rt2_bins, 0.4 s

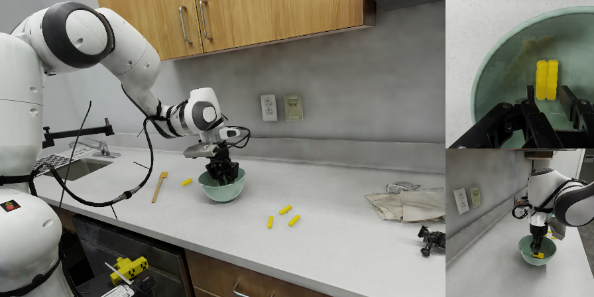R 556 182 46, 2 -15 -99, -27 95 -15, 34. Camera 107 -544 473, 51 80 -31, 81 -57 -15

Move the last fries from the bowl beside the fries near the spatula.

0 128 127 121 129 128 128 158
